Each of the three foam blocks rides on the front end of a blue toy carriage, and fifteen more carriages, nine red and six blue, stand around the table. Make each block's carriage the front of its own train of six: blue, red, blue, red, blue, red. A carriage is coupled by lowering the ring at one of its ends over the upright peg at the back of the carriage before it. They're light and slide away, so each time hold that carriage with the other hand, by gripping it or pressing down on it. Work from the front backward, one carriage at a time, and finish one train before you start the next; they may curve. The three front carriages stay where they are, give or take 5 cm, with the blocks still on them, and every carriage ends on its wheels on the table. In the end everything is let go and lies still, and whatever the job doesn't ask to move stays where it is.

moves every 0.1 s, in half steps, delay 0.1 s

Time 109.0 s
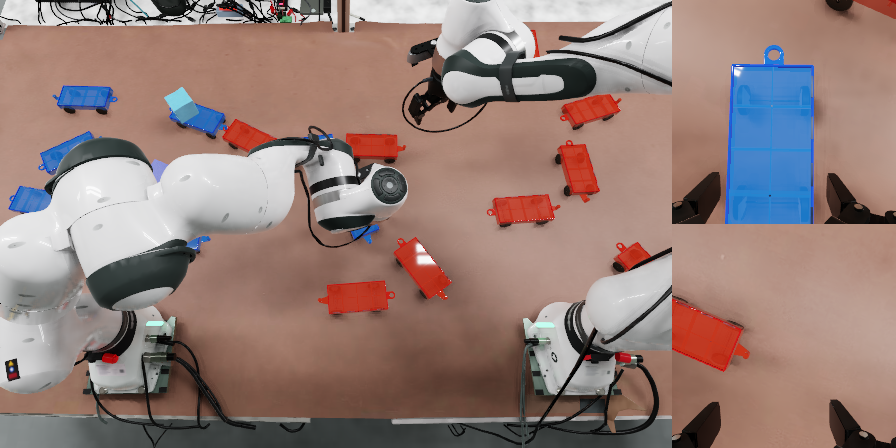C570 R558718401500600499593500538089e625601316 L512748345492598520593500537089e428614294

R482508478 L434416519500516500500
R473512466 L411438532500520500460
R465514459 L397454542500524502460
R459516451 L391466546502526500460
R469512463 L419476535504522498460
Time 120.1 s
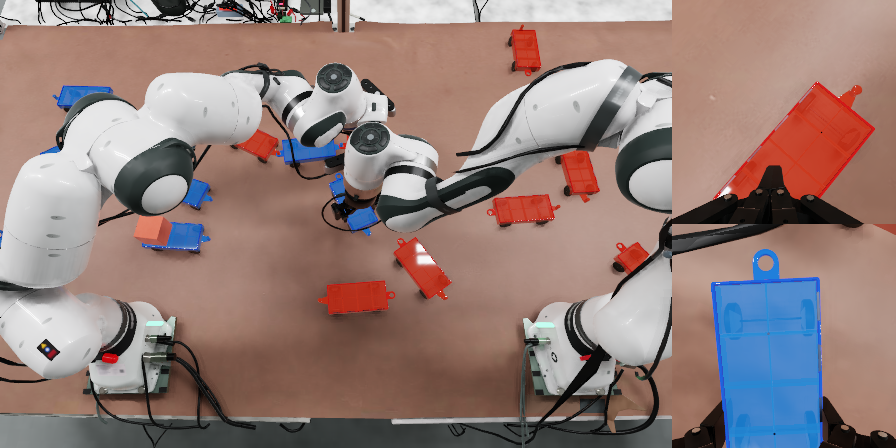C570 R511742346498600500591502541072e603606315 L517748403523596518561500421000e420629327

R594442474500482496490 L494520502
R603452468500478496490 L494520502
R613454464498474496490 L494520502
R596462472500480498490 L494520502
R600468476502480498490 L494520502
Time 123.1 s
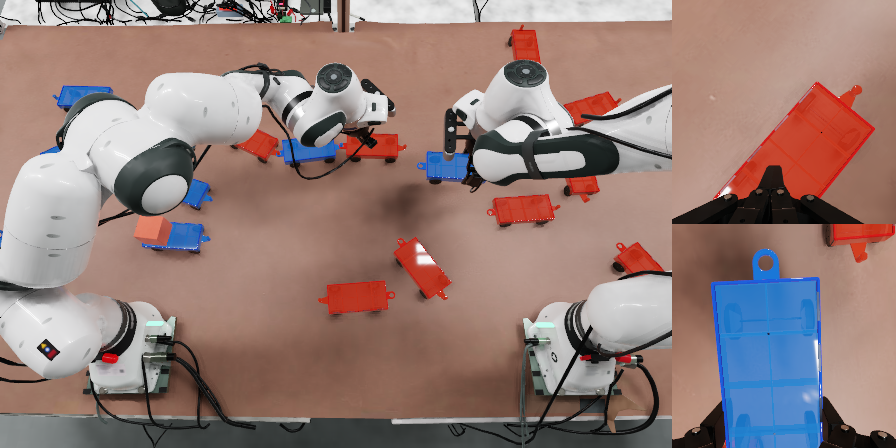C570 R578729370499600502511498599072e623590289 L517748403523596518561500421000e420629327

R491506586494468498490 L494520502
R495506568494474500490 L494520502
R493508572494474500490 L494520502
R491512578494472500490 L494520502
R490512588496470498490 L494520502
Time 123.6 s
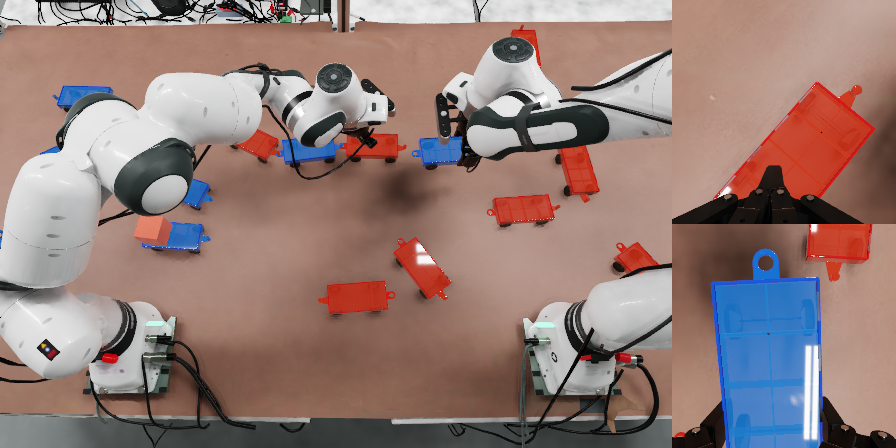C570 R575731385500600502495498600072e624594303 L517748403523596518561500421000e420629327

R491510570494476500490 L494520502
R489518572494476500490 L494520502
R487522574494474500490 L494520502
R485524578496474498490 L494520502
R487522566496478500490 L494520502
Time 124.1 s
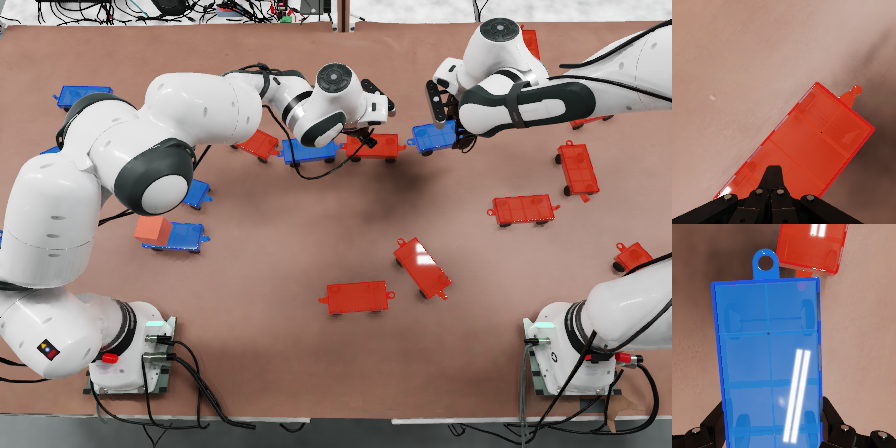C570 R573733398500600502483498599072e624600314 L517748403523596518561500421000e420629327

R489532548496482500490 L494520502
R493536530496486498490 L494520502
R496536518496488498490 L494520502
R496530512496488498490 L494520502
R496522512498490498490 L494520502
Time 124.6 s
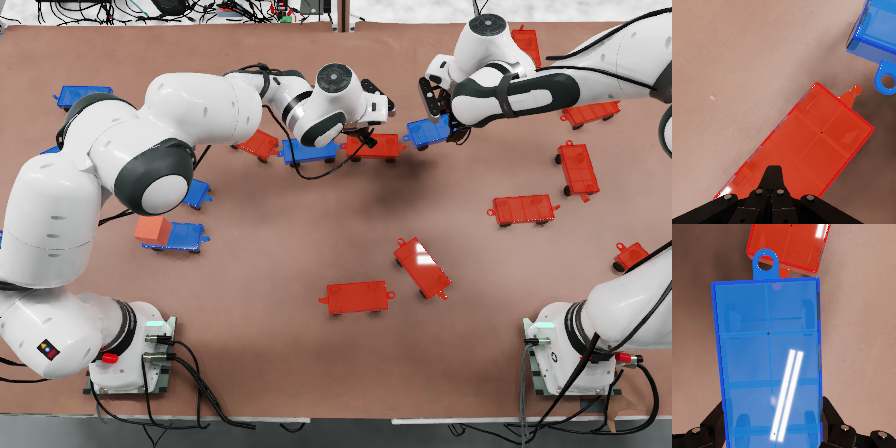C570 R571741406500600500476500597072e624607324 L517748403523596518561500421000e420629327

R498518510498490500490 L494520502
R500514508500492500490 L494520502
R500514506500492500490e490508506 L494520502
R500514504500492500490 L494520502
R498514502500492500490 L494520502
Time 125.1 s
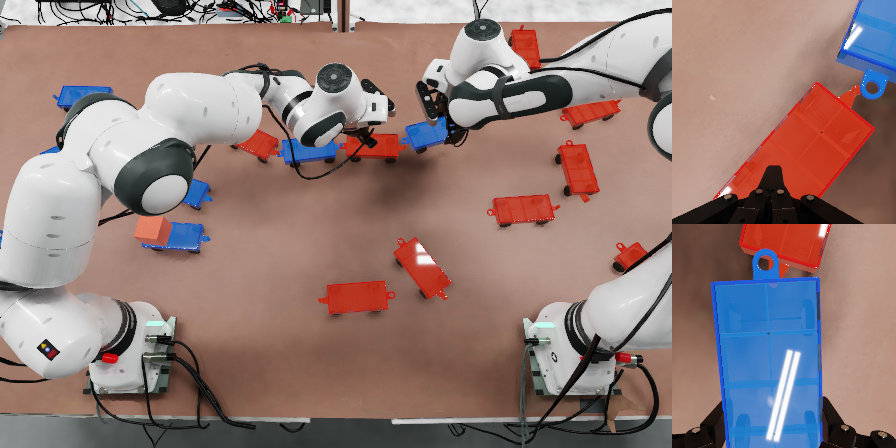C570 R571745407501600500475500597072e624609326 L517748403523596518561500421000e420629327

R496508502500494502490 L494520502
R498502502500494502490 L494520502
R500498504 L494520502
R500496502 L494520502
R500494502498494500490 L494520502
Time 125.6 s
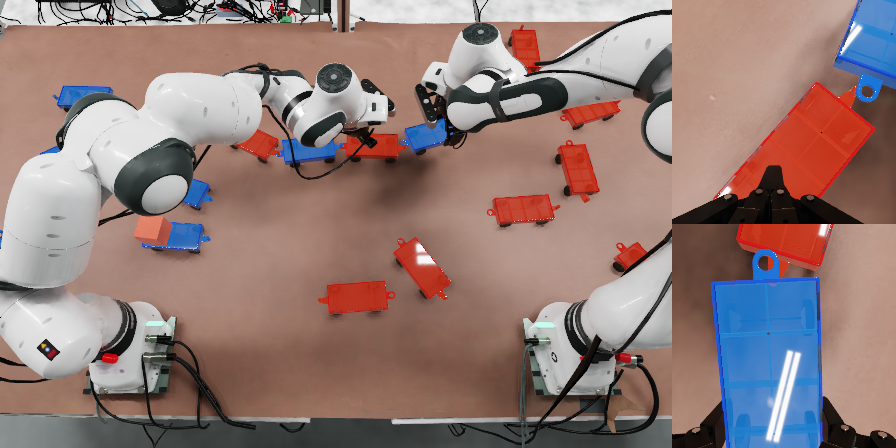C570 R571746407500600500475500597072e623610327 L517748403523596518561500421000e420629327

R500494502498494500490 L494520502
R500494502498494500490 L494520502
R500496500498494500490 L494520502
R500496500498494500490 L494520502
L492520502
L494520502
L492520502
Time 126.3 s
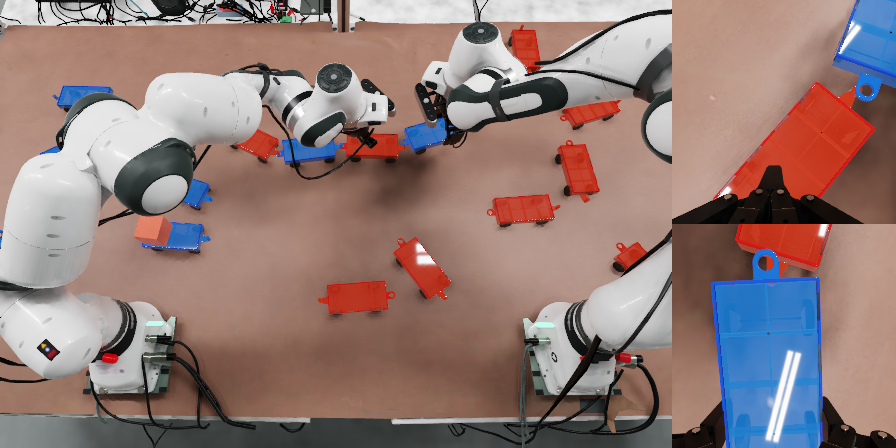C570 R571746407500600500474500596072e623610327 L517748403523596518561500421000e420629327

L492520502
L494520502
L494520502
L494520502
L494520502
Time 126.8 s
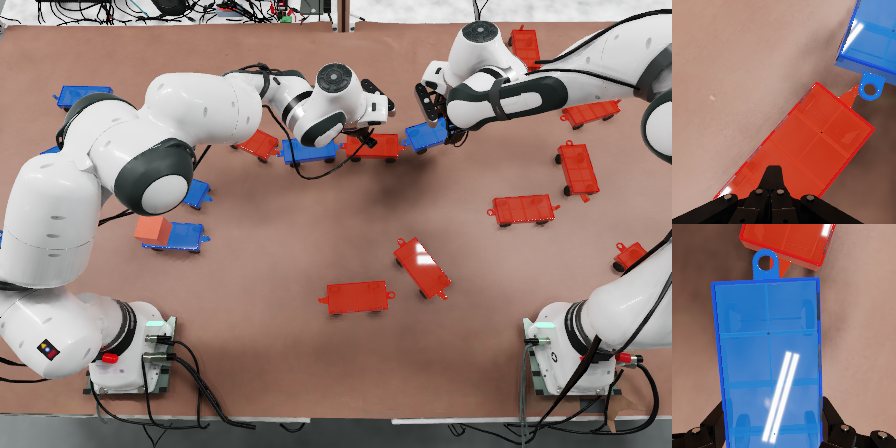C570 R571746407501600500472500596072e623610327 L517748403523596518561500421000e420629327

R504506502 L492520502
R510512510 L494520502
R508514510 L494520502
R504516508 L492520502
R498514504 L492520502
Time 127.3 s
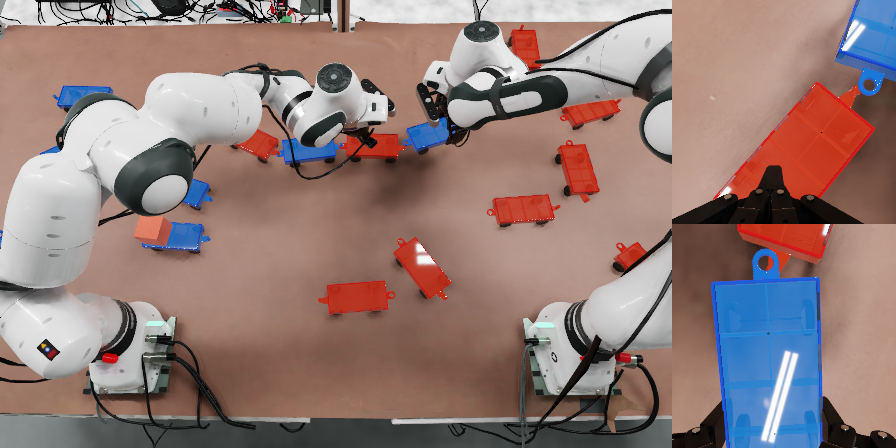C570 R573747408501600499472501596072e623610328 L517748403523596518561500421000e420629327

R496512502 L492520502
R496510502 L492520502
R498508504 L494520502
R498506504 L494520502
R498506506 L492520502
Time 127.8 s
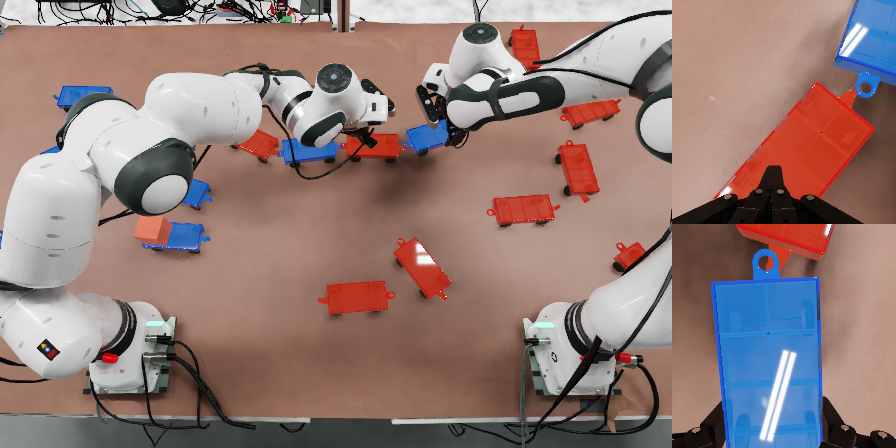C570 R573749407501600498472502596072e623612329 L517748403523596518561500421000e420629327

R498506506 L492520502
R496508506 L494520502
R496508506 L492520502
R496510506 L492520502
R496508506 L492520502
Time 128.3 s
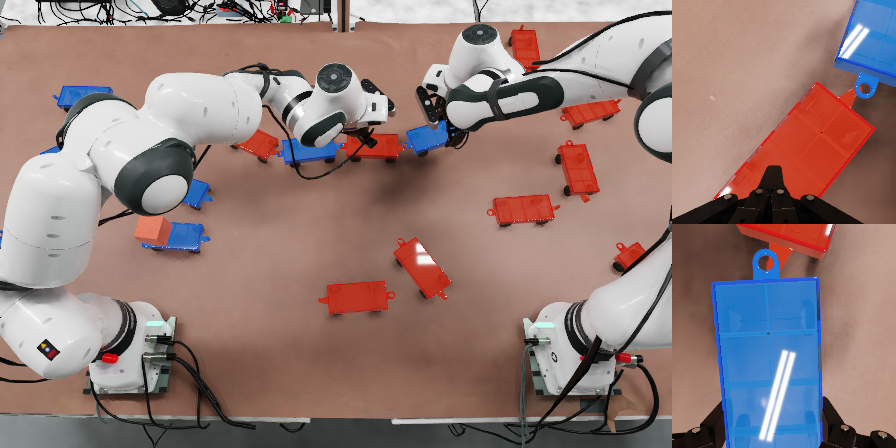C570 R573750407501600498472502596072e622612329 L517748403523596518561500421000e420629327

R498508508 L492520502
R498508508 L494520502
R498506508 L492520502
R496506508 L492520502
R496506506 L492520502
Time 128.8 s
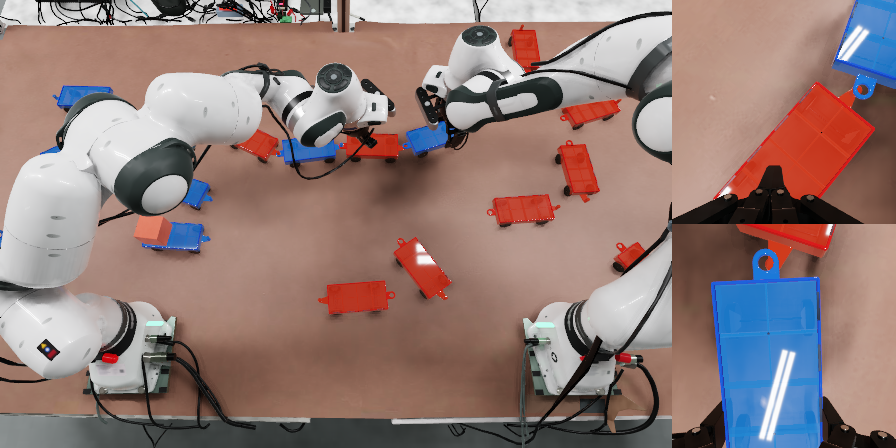C570 R573751407501600498473503596072e622613330 L517748403523596518561500421000e420629327

R496506506 L492520502
R498506506 L492520502
R498508506 L492520502
R498508506 L492520502
R498508504 L492520502
R500508504 L492520502
R500508502 L492520502
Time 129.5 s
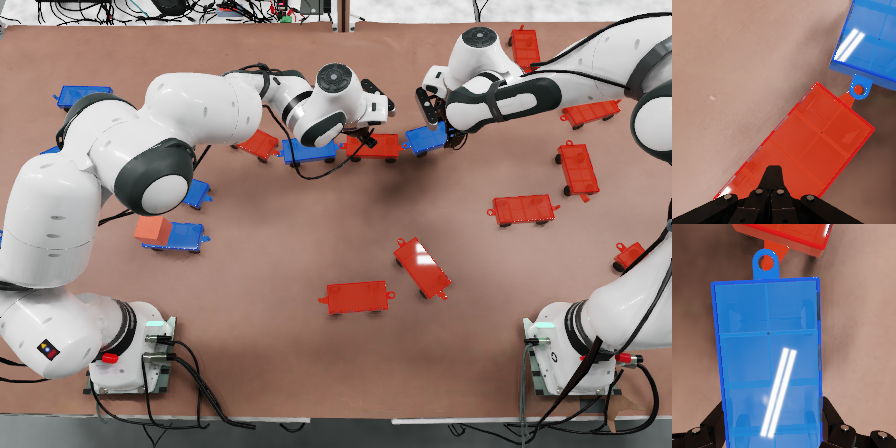C570 R573752408500600498473502596072e622613330 L517748403523596518561500421000e420629327

R498508502 L492520502
R498508502 L492520502
R500510504 L492520502
R498510504 L492520502
R498510504 L492520502
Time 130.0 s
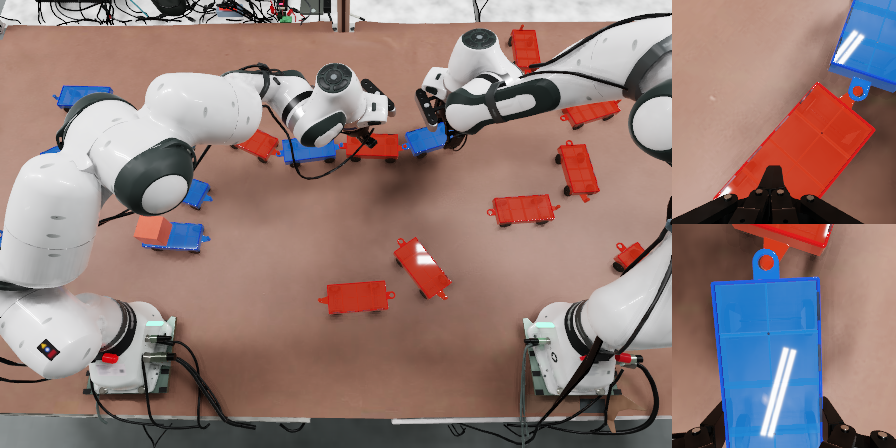C570 R573753408500600498473502596072e622614331 L517748403523596518561500421000e420629327

R500508504 L492520502
R500506504 L492520502
R500502504 L492520502
R500502504 L492520502
R500500504 L492520502
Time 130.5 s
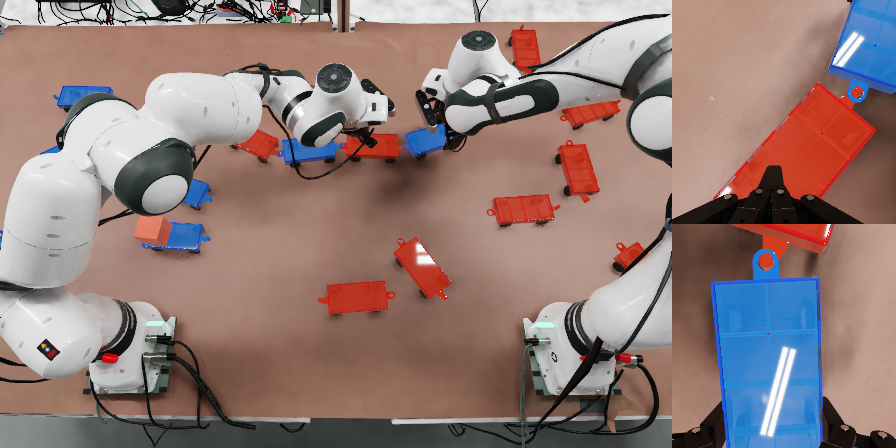C570 R572754408500600498473502596072e622614331 L517748403523596518561500421000e420629327

R500500504 L492520502
R500500504 L492520502
R500500504 L492520502
R500500504 L492520502
R500500504 L492520502
L492520502
L492520502
L492520502
L492520502
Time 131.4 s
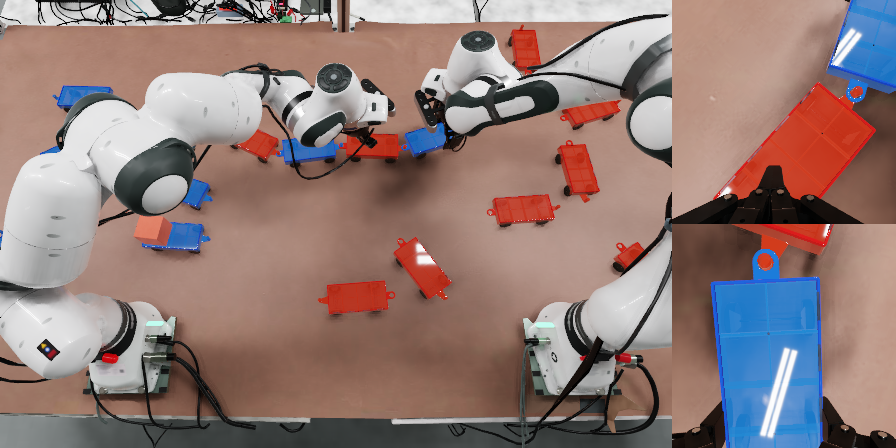C570 R572754408500600499471501596072e622614331 L517748403523596518561500421000e420629327

R500502500502502500517 L492520502
R500500498500502500517 L492520502
R500500498500502500517 L492520502
R500500498500502500514 L492520502
L492520502
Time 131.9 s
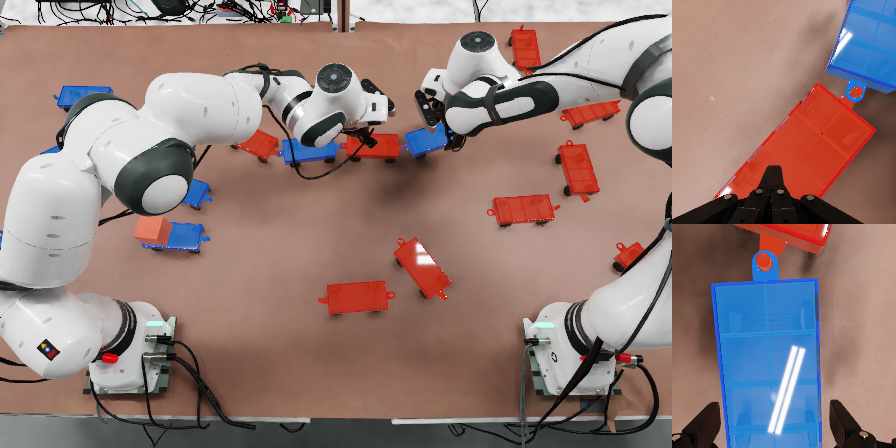C570 R572754409500600500472500596089e622614331 L517748403523596518561500421000e420629327

L492520502
L492520502
L492520502
L492520502
L492520502
L492520502
R500486496 L492520502
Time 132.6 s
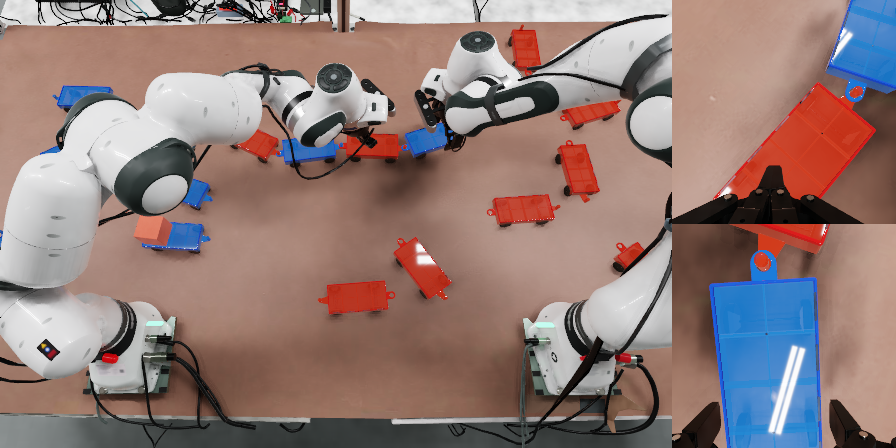C570 R572754409500600500472500596089e622614331 L517748403523596518561500421000e420629327

R500472496 L492520502
R502442496 L492508502
R504412498 L492496502
R506416494 L492494502
R536408515498488496500 L498468502502502500500
R561408533498476492500 L504442502504504500500
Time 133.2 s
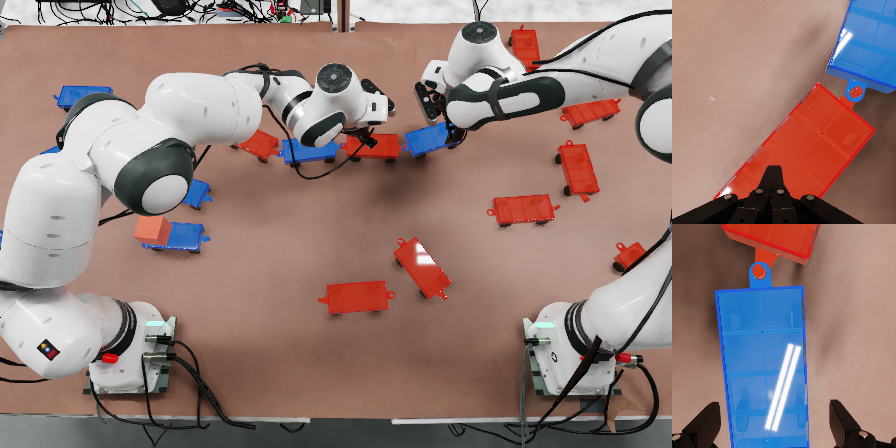C570 R572745411502600502471498596089e623611328 L517748403523596518561500421000e420629327

R577426549498466490500 L528430502512508496500
R583446559500462490500 L550422499518514492500
R577464559500462490500 L562426495520516490500
R577480559502462490500 L572438493522518488500
R575488561502460488500 L576450493522518488500
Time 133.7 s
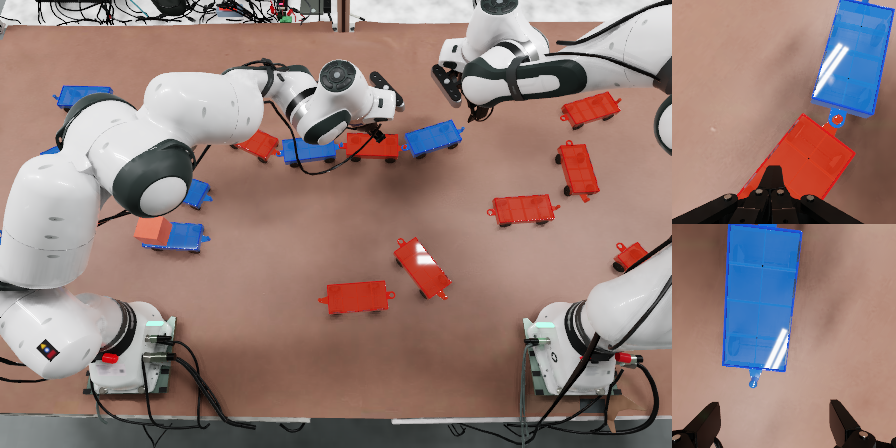C570 R585735420507600505455498589089e626608326 L525740404530592524556504417000e421629326

R571494561502462488500 L576460497524518488500
R571498565502462490500 L578470503524518486500
R571502569502460490500 L582476507524518484500
R569502571504460492500 L582478511524516484500
R569502573506460492500 L584478513524516484500
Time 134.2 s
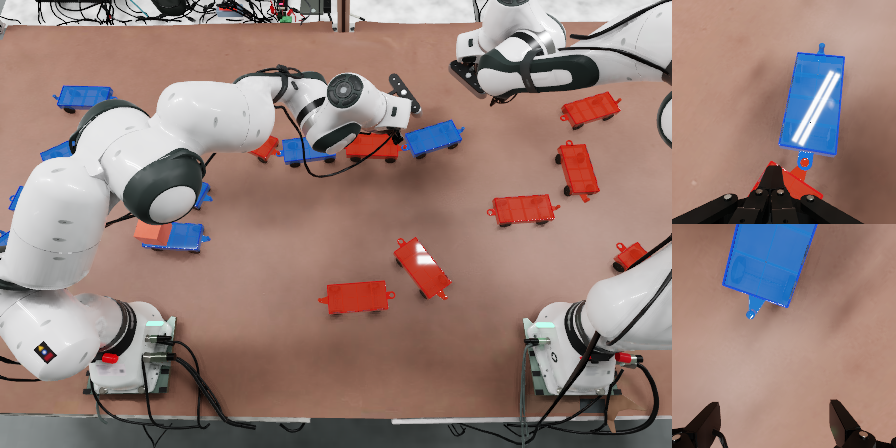C570 R600734432513598512434500575089e630610328 L540735403543584532546510412000e424633325

R571502575506460492500 L588474512526518484500
R569502571506462492500 L586472511524518482500
R569502573508462494500 L570484511520514486500
R571502575508460494500 L550500509516508490500
R569502573508462494500 L538508509512506494500
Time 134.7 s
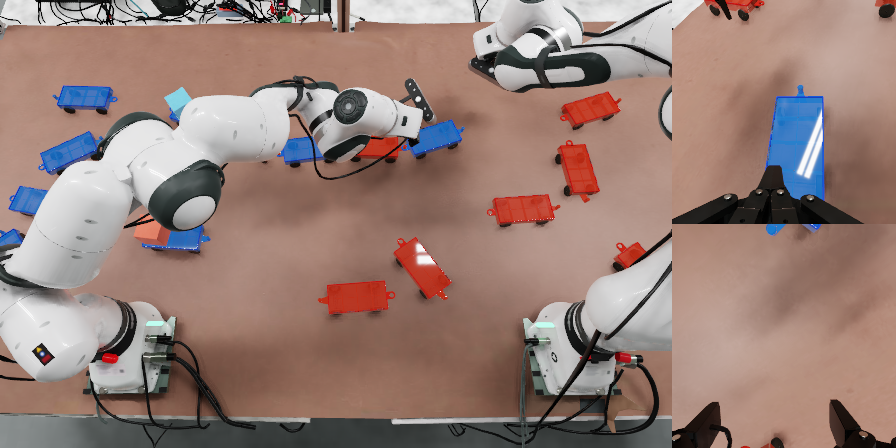C570 R613734444515597521419500559089e635613331 L553735404555576536538515409000e429641326

R571502575508462494500 L526510508510504496500
R573502575510460494500 L520508506508502498500
R571502575510460494500 L514504506506502498500
R573502575510460494500 L512494504
R573504575510462496500 L510486504
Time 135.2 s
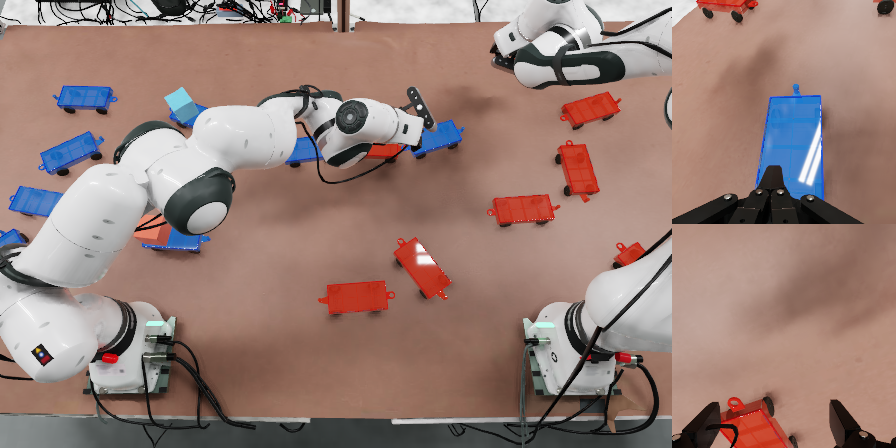C570 R624734455513595530409500541089e640617334 L555741404556574536537516409000e430647326

R569504575510462496500 L510480504
R569506577510462496500 L510476502
R567508577512462498500 L508476502
R561508573510464498500 L508478502
R547508557508472500500 L508478500
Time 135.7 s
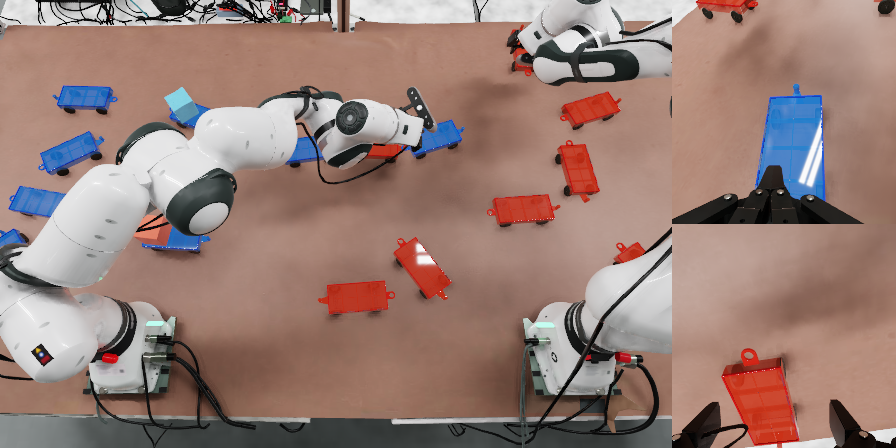C570 R639735468508592539402501518089e648624338 L555741405557574536537516409000e431649327

R535518545506478500500 L508480500
R521524536506484500500 L508480500
R515528530504486500500e536546515 L508480500
R512528526504488500500e536546513 L508480500
R514520522502490502500 L508480500
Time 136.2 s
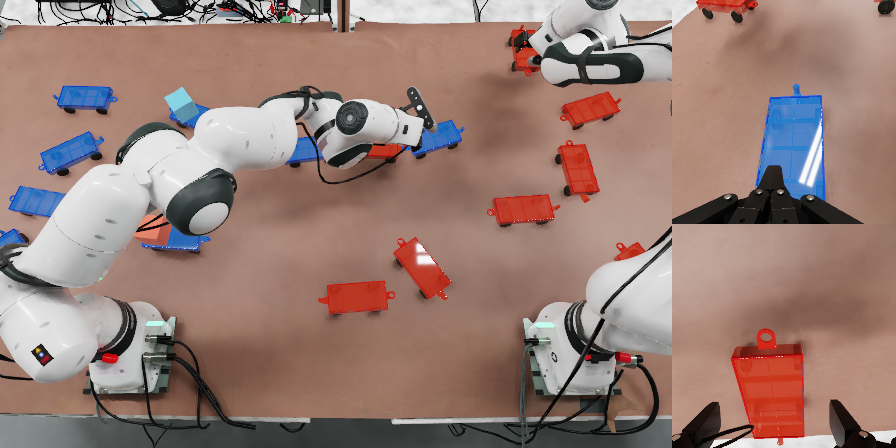C570 R643739472505590542400501509089e653630340 L555741405557574536537516409000e431649327

R516518520 L506482500
R512514516 L502486500
R506512514 L500490500
R504514512 L496492500
R504514512e520524504 L496494500
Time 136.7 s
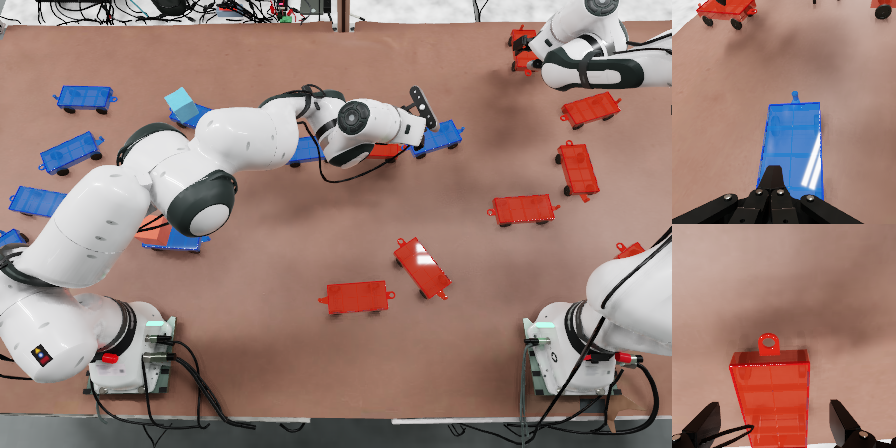C570 R644744474503590543400500508089e657634341 L557739405557573537536518409000e431649326

R506508512e520522504 L496494500
R506504510 L496494500
R510500510 L496494500
R510496508 L496494500
R508496508 L496494500
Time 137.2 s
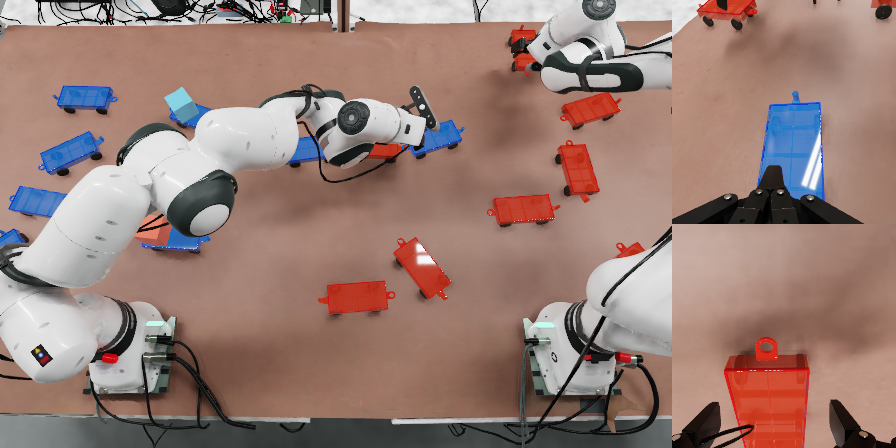C570 R644745474503590543400501505089e658636342 L557739405557573537536518409000e431649326

R508496506 L496494498
R510496506 L496496498
R510498506 L496496498
R510498506 L496498496
R510498506 L496500496
R510498506 L496500496
R510498506 L496500496
R508498504 L496500498
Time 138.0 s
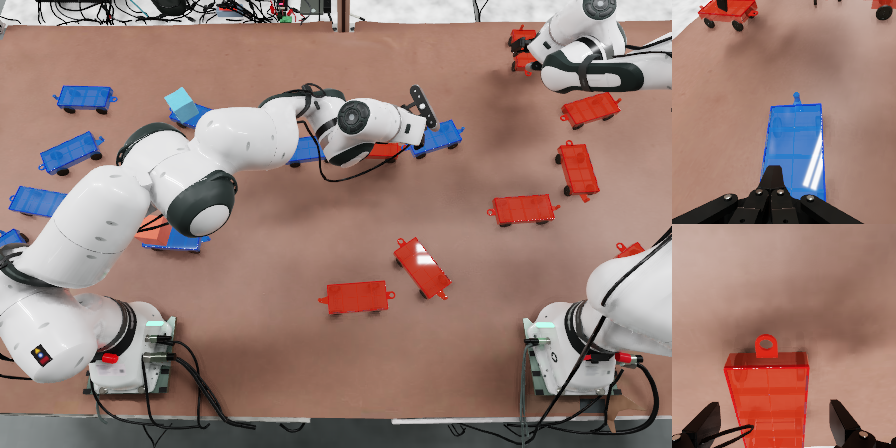C570 R644745475503590544400500506089e658636342 L557739405557573537536518409000e431648326

R506500502 L496500498
L496500498
L496500498
L496500498
L496500498
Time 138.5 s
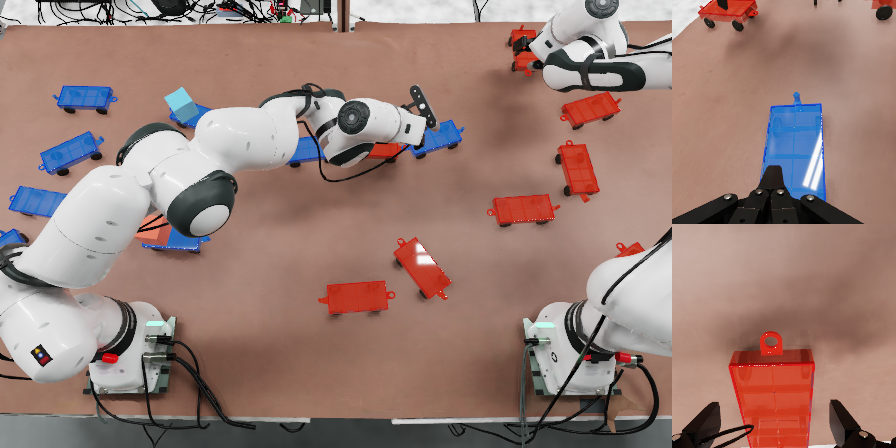C570 R645745475503590544400500506089e659637342 L557739405557573537536518409000e431648326

L496500498
L496500496
L496500496
L496502496
L496502498
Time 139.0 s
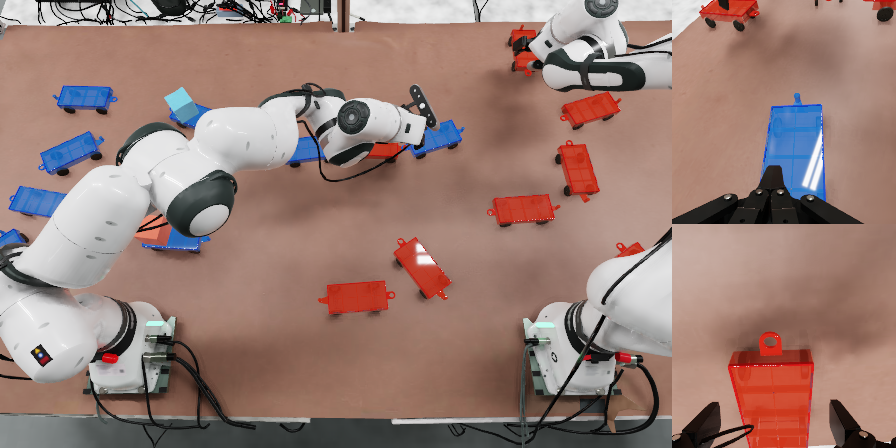C570 R645745475503590543400500506089e659637342 L557738405557573537537518409000e431648326

L496502498
L496502498
R502504502 L496510498
R504508502 L498520498
R504514502 L498528498
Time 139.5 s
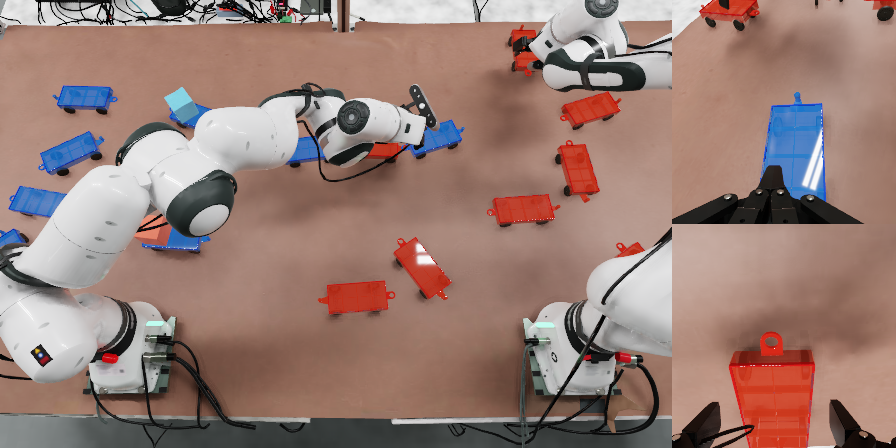C570 R645745475503590543400500506089e659637342 L556739405557573537537518409000e431648326

R504520502 L500532498
R502522502 L502534498
R502524504 L506536500
R502528504e510524506 L508536500
R502530506e510528508 L510534502
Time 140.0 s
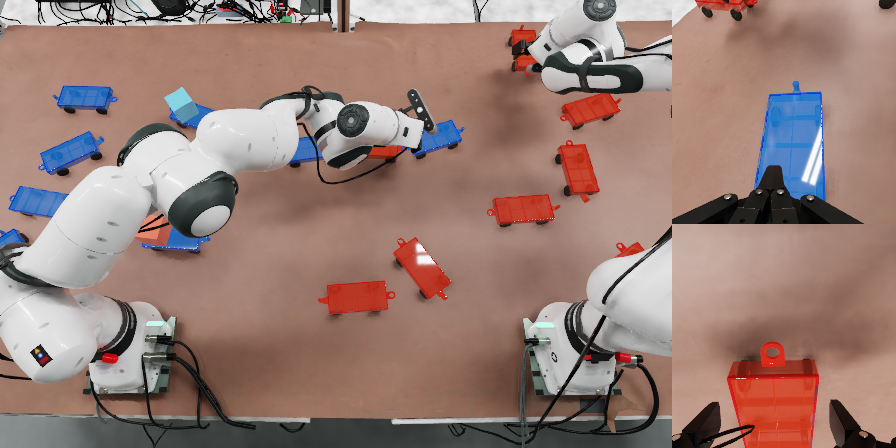C570 R645749475503591542400501505089e660640343 L555743404556575537537518409000e431649326

R500534506 L512530504
R498538504 L514528506
R496530504 L514524508
R494520506504504502500 L516522508
R494508506504504502500 L516518508
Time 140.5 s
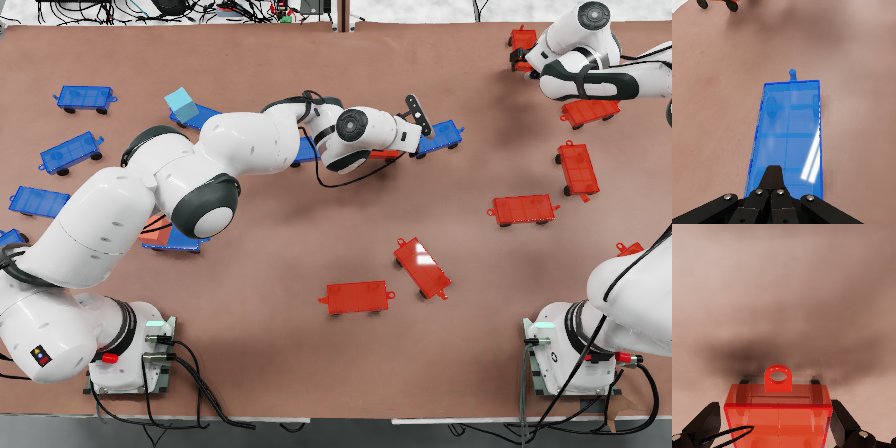C570 R646755474503591542400501503089e661644344 L554747404555575537537518409000e432651326

R492502508504504502500 L516518508
R492498506504506502500 L516518508
R492498506504504502500 L514518508
R492498506504504502460 L514518506
R492498504504504502460 L514518506
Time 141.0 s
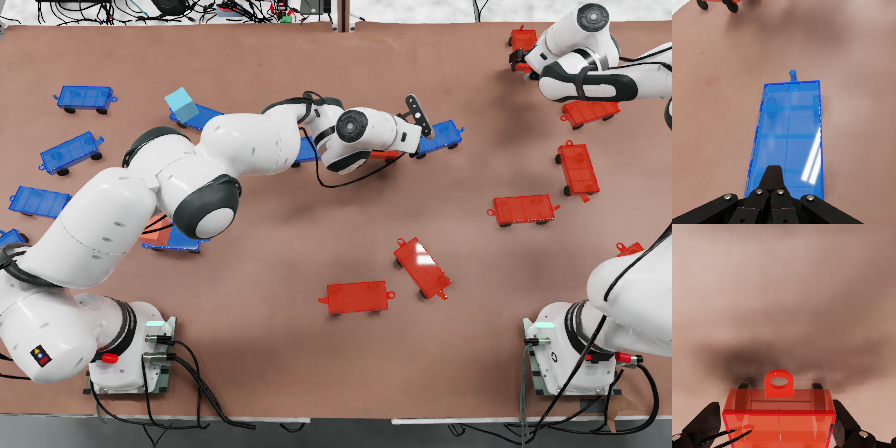C570 R646756475503591542400501503088e661645344 L555747404556574537537518409000e432652326

R492498504504504502460 L512518506
R492498504504504502460 L512518506
R492500504504504502460 L512518506
R492498504504504502460 L512518506
R492500502 L512518506
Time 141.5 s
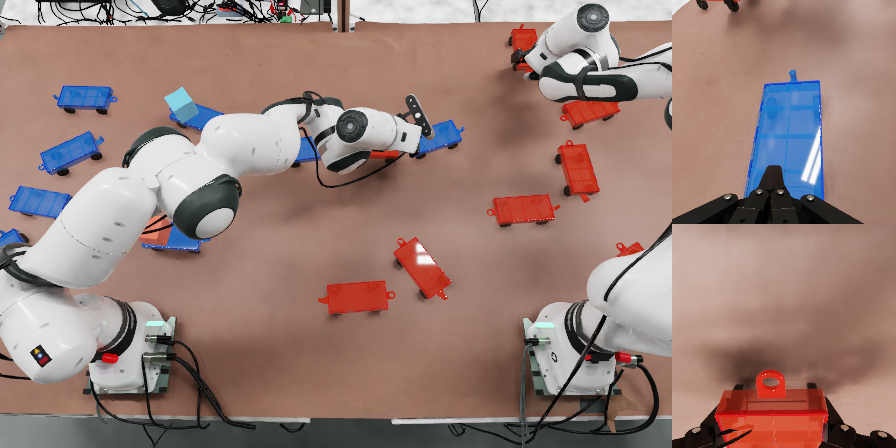C570 R646756475503590543400501504072e661645344 L555747404556574537537518409000e432652326

R494500502 L512518506
R494500502 L508518504
R494500502 L504518502
R494482502 L502518500
R494466502 L502518500
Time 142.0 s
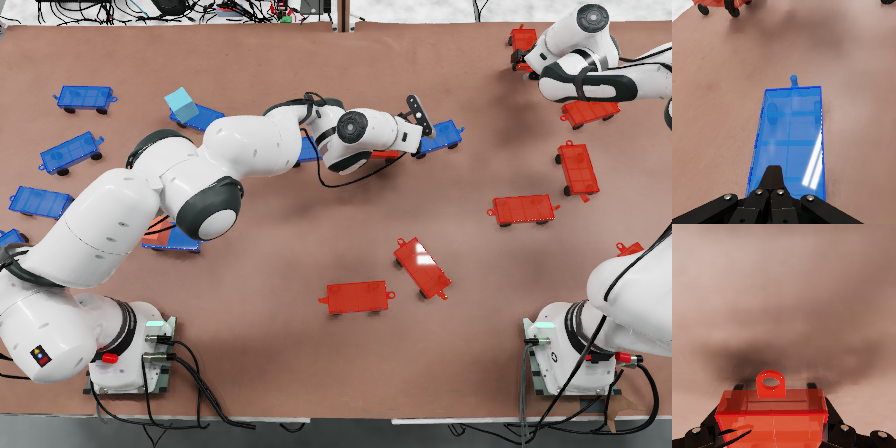C570 R646756475502590543400501504072e661644344 L556747405557573537537518409000e432654326

R494438500 L500518500
R496414496500504500490 L500518500
R488400476498512500490 L500518498
R479400454496518500490e491404460 L500518498
R469408435494520500490e485394454 L500518498
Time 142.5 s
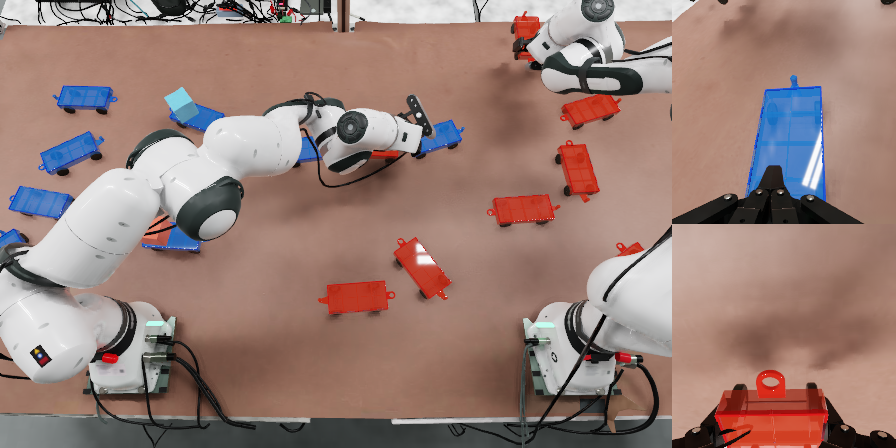C570 R644743478503589546400500507072e660639342 L556747405557573538537518409000e432654326

R459426415492524500490 L500518498
R456442401494530498490 L500518498
R456454395494532496490 L500516498
R452466391494534494490 L500516498
R454472391494536494490 L500516498
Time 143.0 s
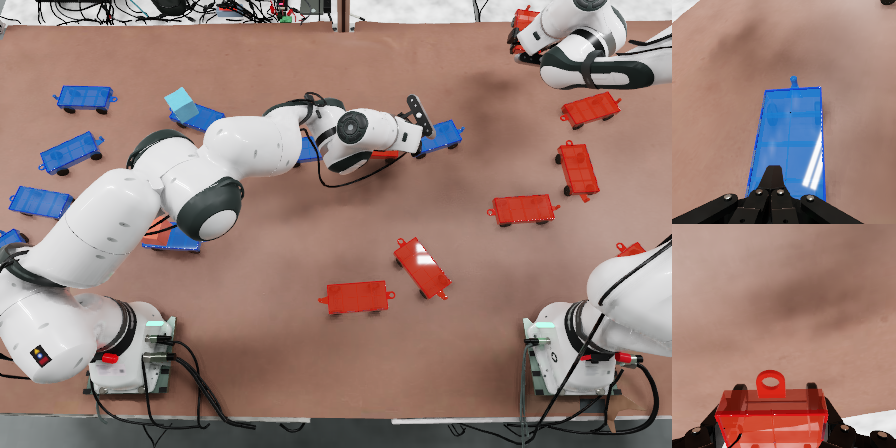C570 R634734469507589544402497522072e656627337 L556747405557573538537518409000e432654326

R458476395496536494490 L498516498
R460478397496538492490 L498516498
R464482399498538492490 L498516498
R466482401498538492490 L498516498
R464484403500538494490 L498516498
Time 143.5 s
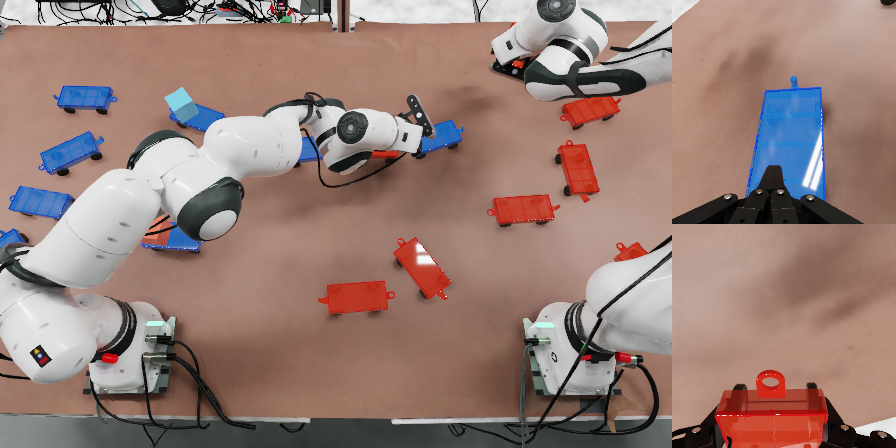C570 R620732453517591539410498544072e645616332 L556747405557573538537518409000e432654326

R464484403500538494490 L498516498
R466486405500536492490 L498516498
R466488405500536492490 L498516498
R466490405500538494490 L498516498
R466492407500538494490 L498516498
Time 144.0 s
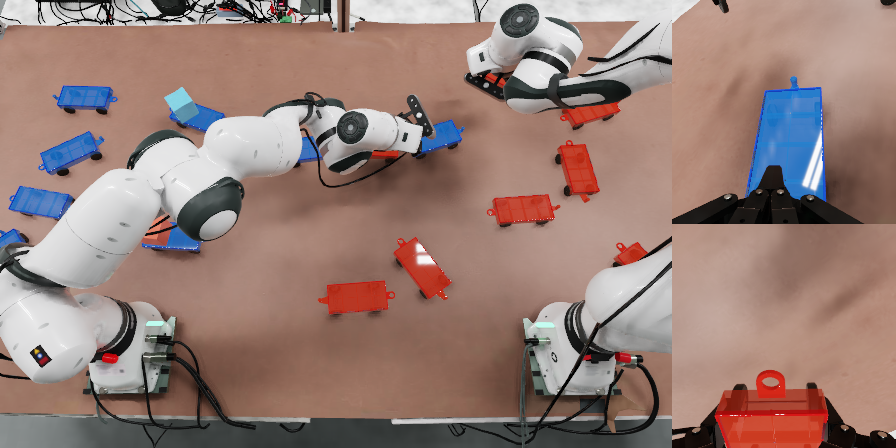C570 R608733439526591534422499562072e637610328 L557747405557573538537518409000e432654326

R466502407500538494490 L498516498
R464510409498536496490 L498516498
R467514413498534498490 L498516498
R481508428498526498490 L498516498
R495516446498520498490 L498516498
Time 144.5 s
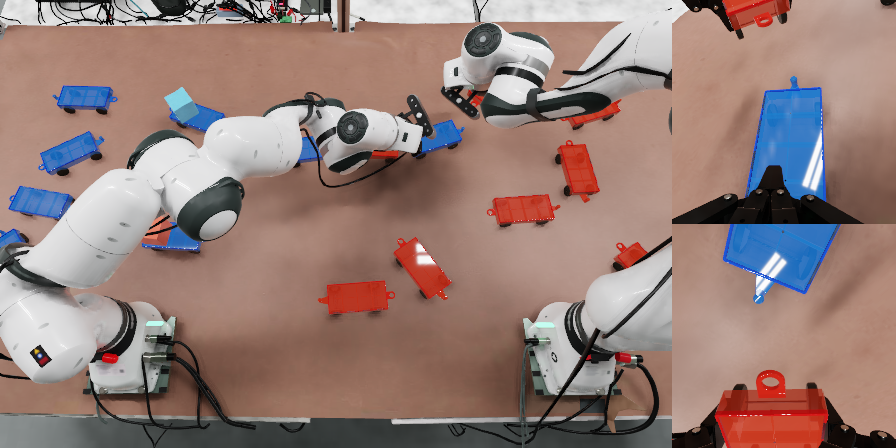C570 R598736427533590529435499576072e631609327 L557747405557573538537518409000e432654326

R505522458496516498490 L498516498
R511528466496512498490 L498516498
R512530472496510498490 L498516498
R508530476498510498490 L498516498
R508520480498508498490 L498516498
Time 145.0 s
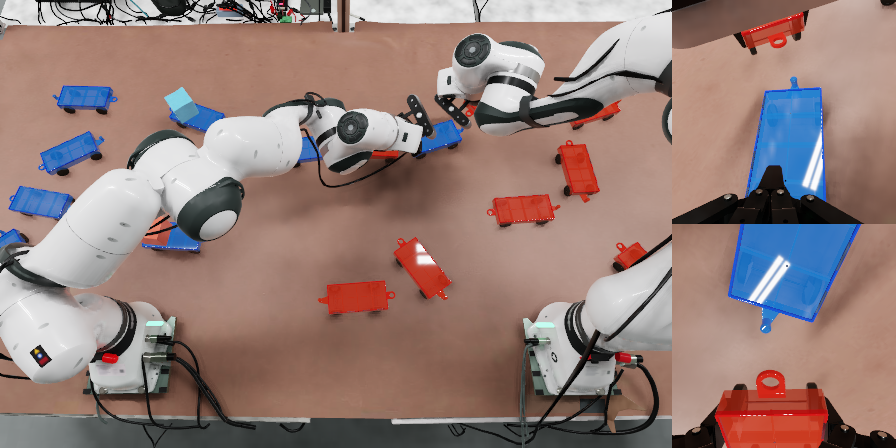C570 R598740423534590527438500579072e629610328 L557747405558573538537518409000e433654326

R508518486 L498516498
R508514490 L498516498
R510516492 L498516498
R510518494 L498516498
R508518494 L496516498
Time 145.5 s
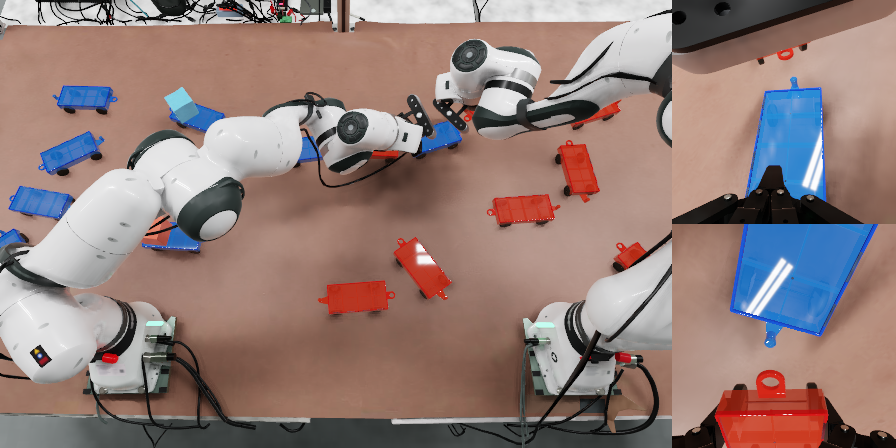C570 R598744421535590525440501580072e629611329 L557747405558573538537518409000e433655326

R506512496 L496516498
R506506498 L496516498
R506502500 L496516498
R506500500 L496516498
R506500500 L496516498
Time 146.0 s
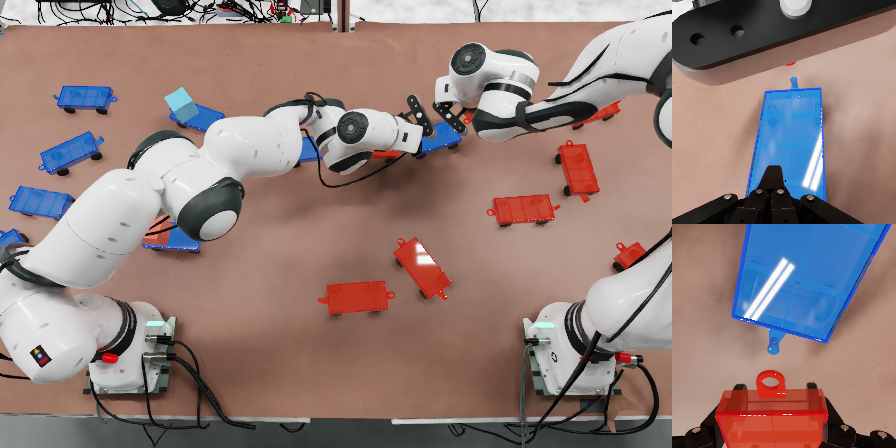C570 R598745421535590525440501580072e629612330 L557747405558573538537518409000e433655326

L496516498
L496516498
L496516498
L496516498
L496516498
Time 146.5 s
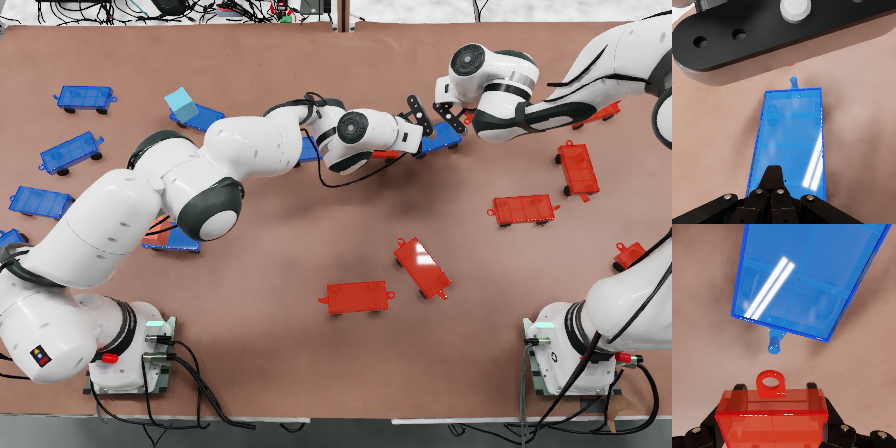C570 R598746421535590525441501581072e628612330 L557747405558573538537518409000e433655326

L496516498
R502496500 L496516498
R502496500 L496516498
R500498498500500502490 L496516498
R498500498498500504490 L496516498
R496506494496500508490 L496516498
R494512492494500512490 L496516498
